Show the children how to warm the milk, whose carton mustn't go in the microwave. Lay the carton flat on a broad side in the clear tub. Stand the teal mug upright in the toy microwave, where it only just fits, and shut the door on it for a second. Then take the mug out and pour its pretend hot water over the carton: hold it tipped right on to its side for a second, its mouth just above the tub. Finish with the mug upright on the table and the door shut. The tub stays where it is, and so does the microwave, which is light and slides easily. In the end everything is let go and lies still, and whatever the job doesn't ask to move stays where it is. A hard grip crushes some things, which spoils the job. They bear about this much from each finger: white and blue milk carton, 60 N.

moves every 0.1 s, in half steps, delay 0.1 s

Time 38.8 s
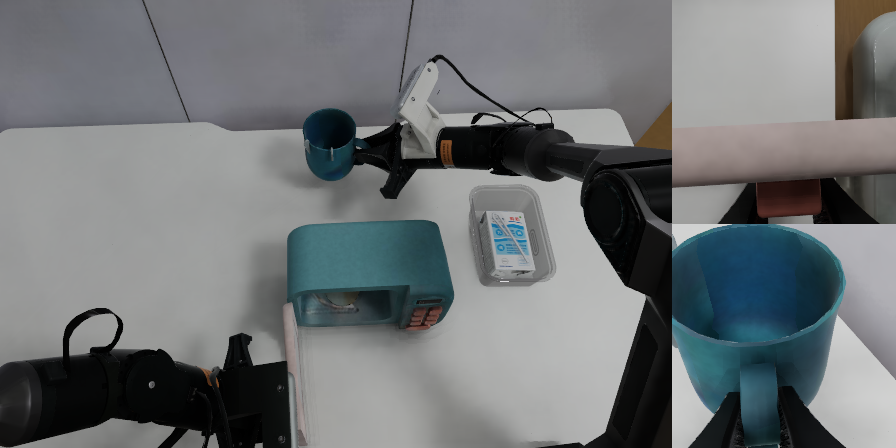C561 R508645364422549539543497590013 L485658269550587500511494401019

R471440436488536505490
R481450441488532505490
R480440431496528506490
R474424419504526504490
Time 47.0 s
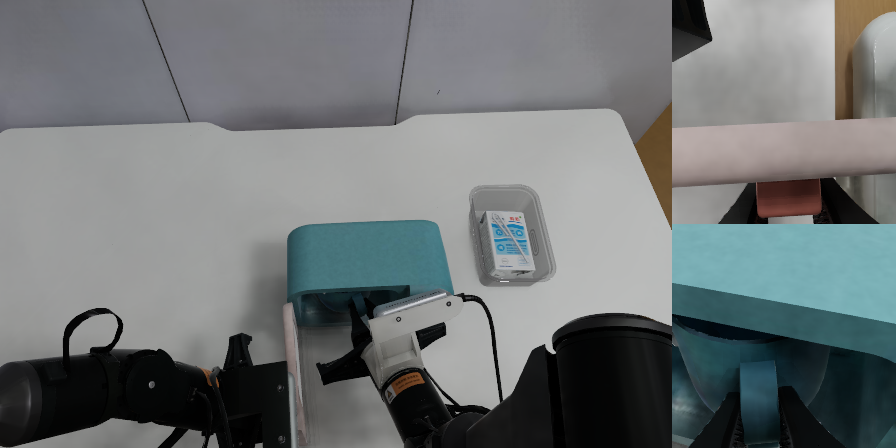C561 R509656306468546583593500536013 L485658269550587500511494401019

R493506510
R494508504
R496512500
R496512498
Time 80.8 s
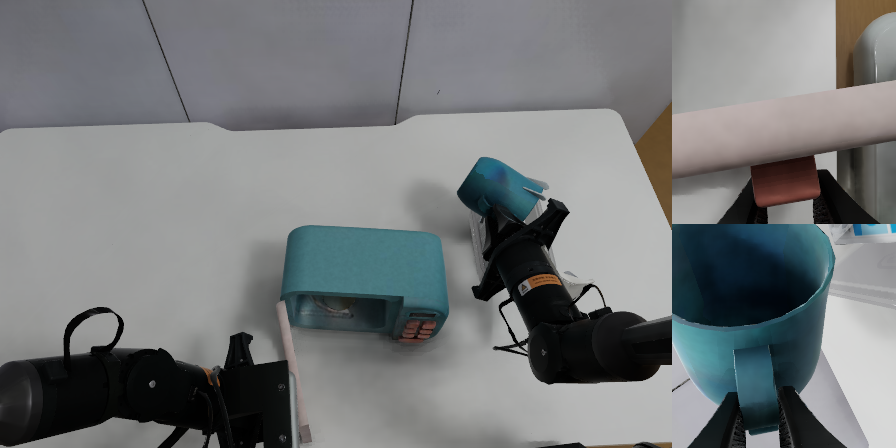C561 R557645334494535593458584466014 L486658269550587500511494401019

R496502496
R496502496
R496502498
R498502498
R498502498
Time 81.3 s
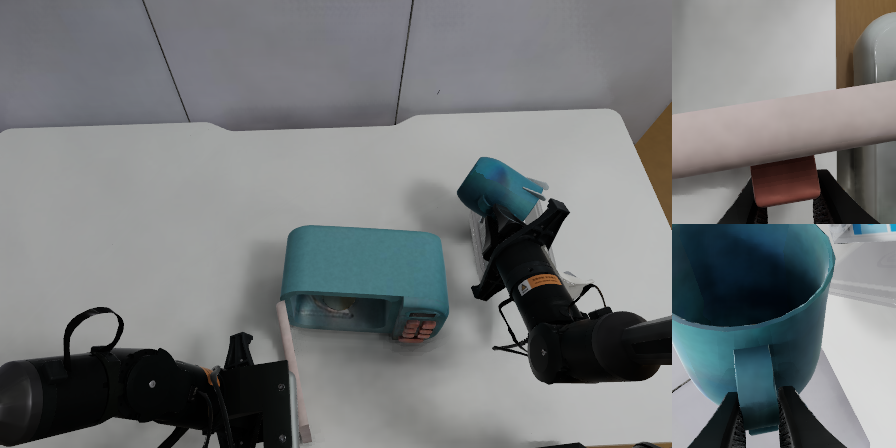C561 R557645334494535593457584466014 L486658269550587500511494401019

hold
hold
hold
L510500501500490500500
L520500501500482500500
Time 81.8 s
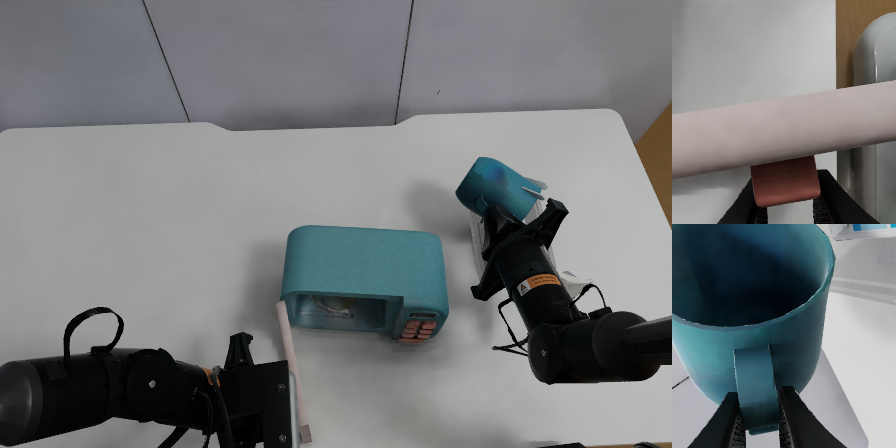C561 R556645334493535593458584465014 L486658269550587500511494401019

L534500504500470498500
L544500508500462498500
L545500514500460498500
L537500514500468498500
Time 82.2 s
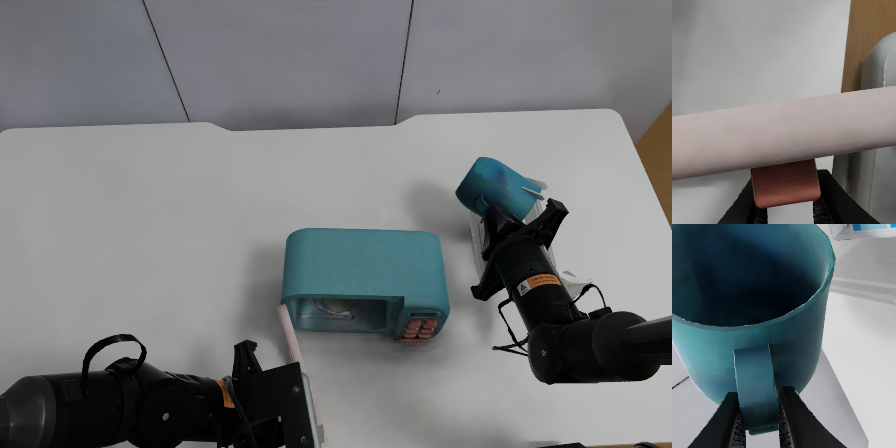C561 R556645334493535593458584465014 L491658269548587508528494404019

L535500512500472498500
L534500510500476496500
L536498510500474496500
L538498510500476494500
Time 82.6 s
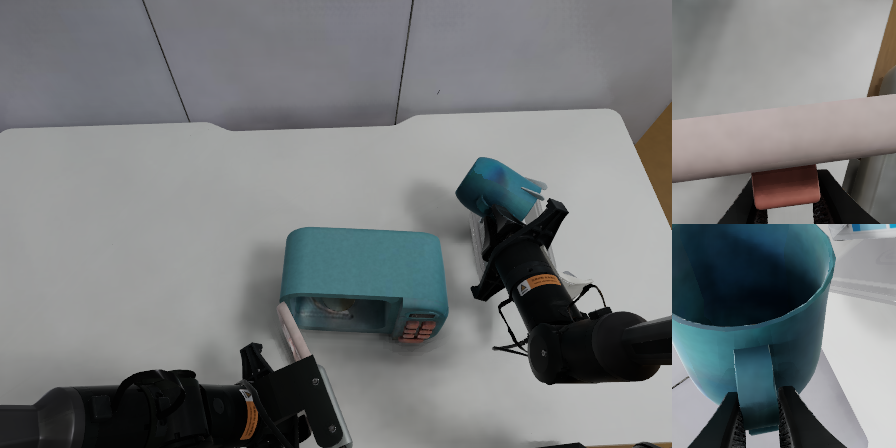C561 R556645334493535593458584465014 L495659271545588516542495409019

R500500496501496490490 L543496512498470494500
R500500496501492482490 L545498514498466496500
R502498494502486468490 L549498521498460498500
R502496492502480460490 L549500525500456500500
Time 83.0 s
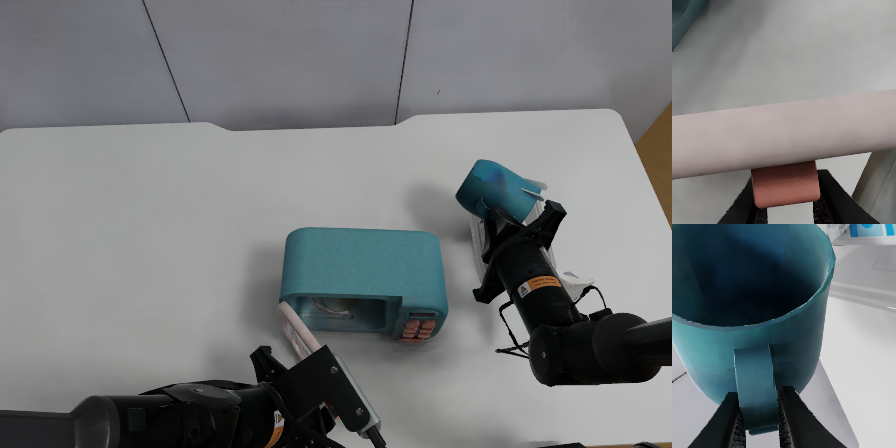C561 R556645333492536593466587464014 L502659274543587525559494419019

R506494492502478454490 L547500528500456500500
R506494492502478452490 L544502530500456500500
R506494492503478450490 L540502534500456502500
R508494492503478450490 L536504536500454502500
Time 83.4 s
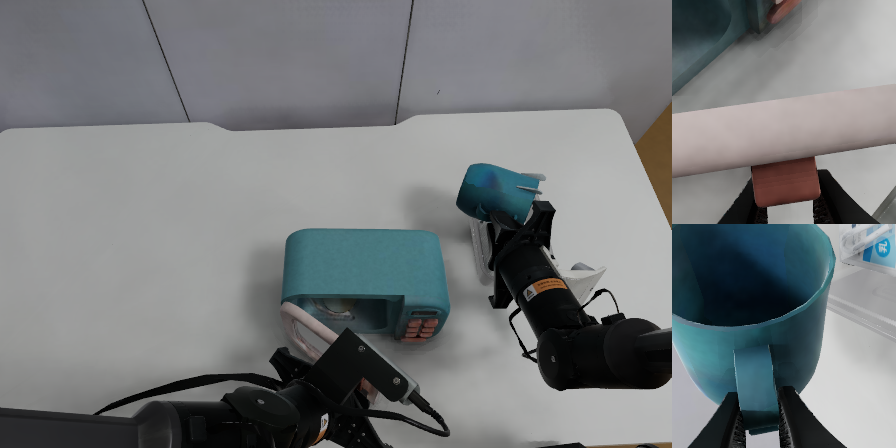C561 R557645332489538592493592461014 L510658279536587535578493437019

R510494493502478452490 L532504540500454502500
R508494492502476452490 L530504540500454502500
R510492495502478452490 L526504541500454502500
R514492495503478450490 L524504541500454502500
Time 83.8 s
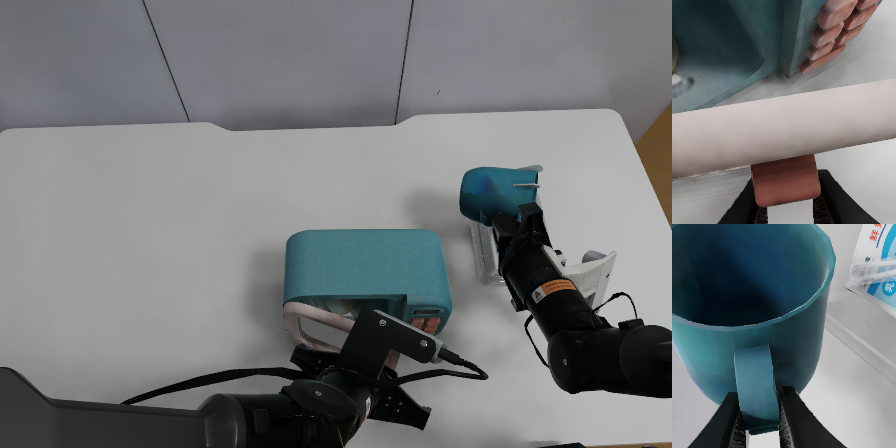C561 R558644330487540591522590463014 L516658287526586543591493459019

R522492497503482450490 L520504543500456502500
R530490502503486450490 L516506545500456502500
R540490506501490448490 L508506544500460502500
R550488511501492448490 L504504540500464504500
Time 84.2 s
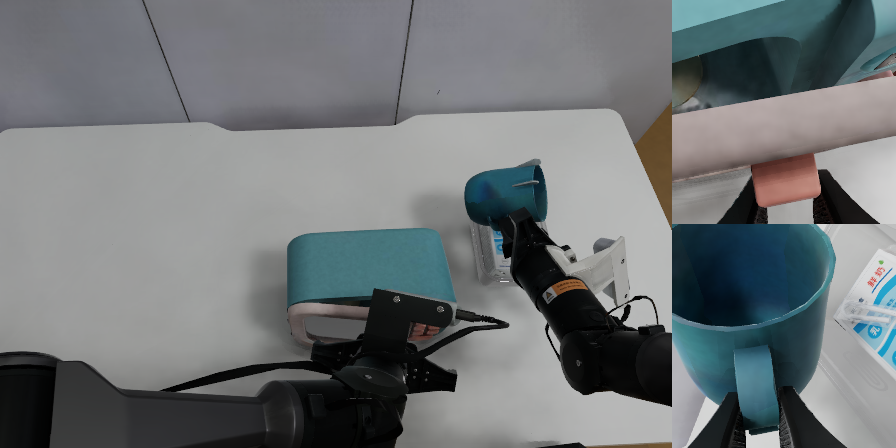C561 R562645329489544589549580466014 L520658294515586548598493482019

R559484515501496446490 L500504538500468504500
R565482519501498446490 L500504536498468502500
R569482520501498446490 L498504534500470502500
R575482520501500448490 L494506534500472502500
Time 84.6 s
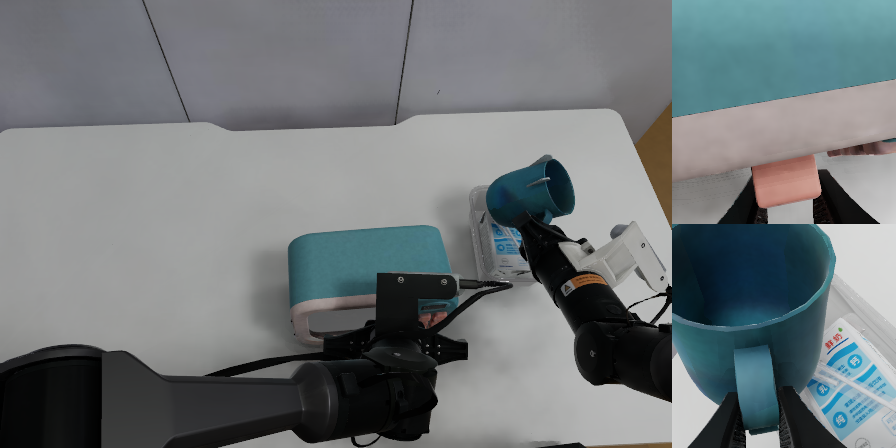C561 R571644330500548588572561467014 L522658298508587549600493497019

R579488516501498448490 L491506524500480504500
R581494516499496448490 L487506517500488504500
R583504512495492448490 L485506511502492504500
R587506513493490450490 L486506509502494506500
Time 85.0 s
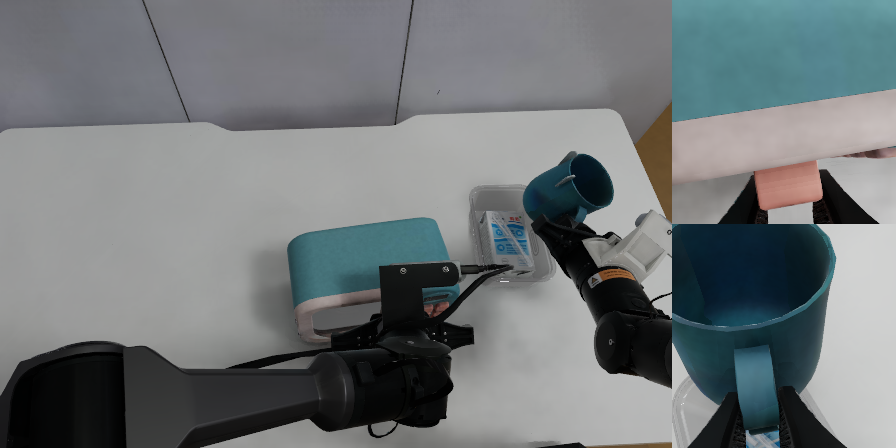C561 R584645331512550586586538466014 L522659300505587549600492503019

R562500511496492464490 L486506509502494506500
R562504509494492466490 L486504509502494506500
R570512508492490464490 L488504507502496504500
R562508507494492470490 L492502506
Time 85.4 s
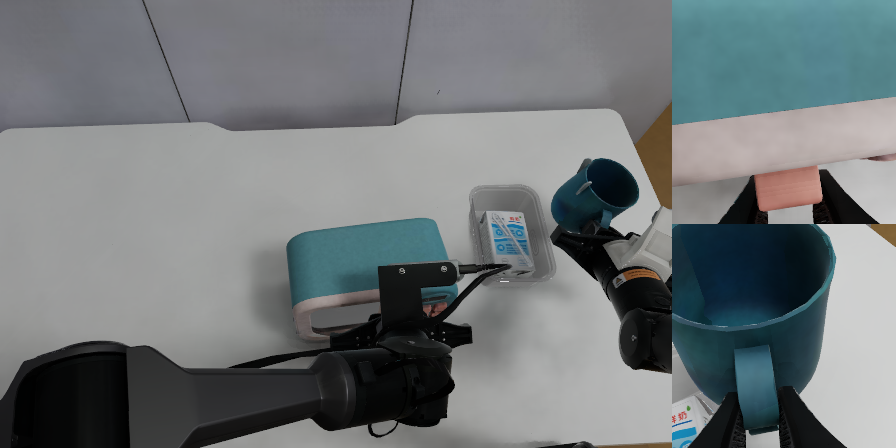C561 R595649330518553583593518468014 L522659301503587549600493505019

R548522508495492476490 L494500506
R538532510497494480490 L496500504
R534530510499496482490 L496502502
R525526511503496488490
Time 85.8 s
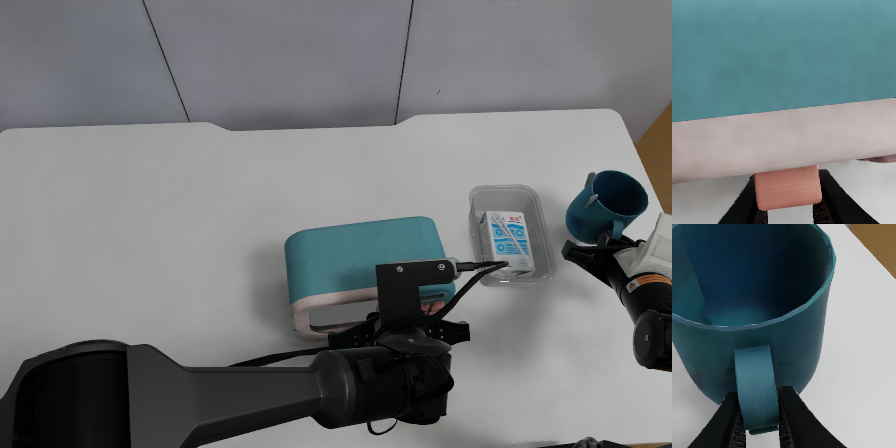C561 R600655330519555581596507472014 L521659301502587550600494506019

R519522511506500492490
R513520511506500494490
R511516511506502496490
R514512507506502496490
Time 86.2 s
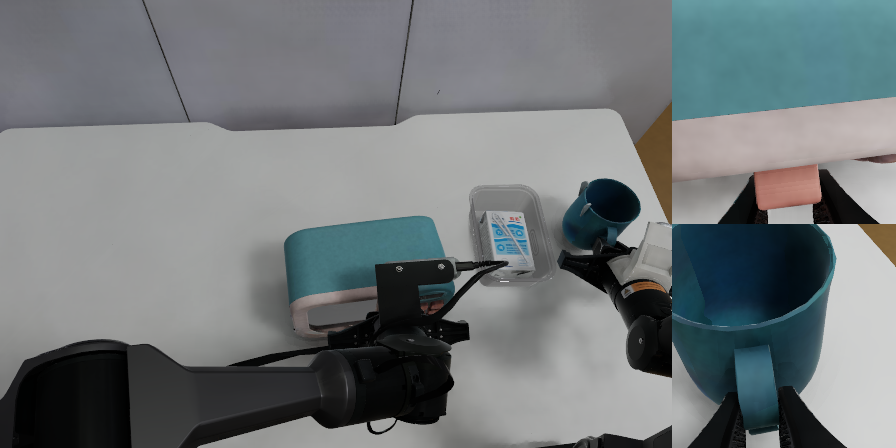C561 R601660331518555581597505475014 L521659301502587550600494506019

R514510507504504496490
R514504505504504496490
R512506505
R510508505
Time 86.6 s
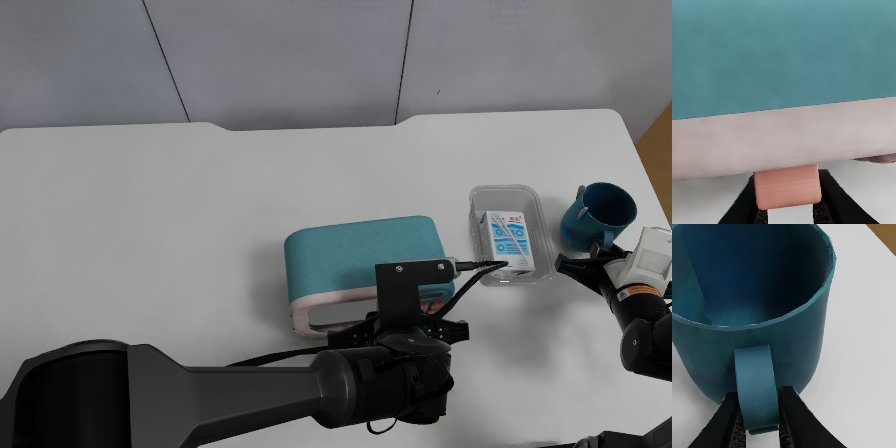C561 R601663331519554582597504475014 L521659302502587550600494506019

R510510505
R510504505
R510500505
R508500502
